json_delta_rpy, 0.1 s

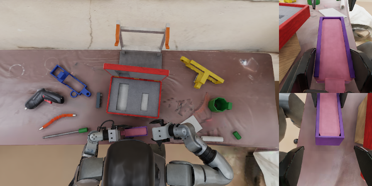R 118 -75 94, -7 69 -72, 99 14 3, 65. L 106 25 62, 12 -96 -23, -99 -13 0, 44. Camera 158 2 860, 17 -1 -98, 4 -100 2

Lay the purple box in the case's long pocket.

{"right": {"position": {"x": 7.7, "y": -11.0, "z": 3.4}, "rotation": {"roll": 2.2, "pitch": -0.1, "yaw": -2.4}, "grip": 0.81}, "left": {"position": {"x": 2.0, "y": 11.1, "z": 6.7}, "rotation": {"roll": -3.1, "pitch": 0.6, "yaw": 0.2}, "grip": 0.00}}
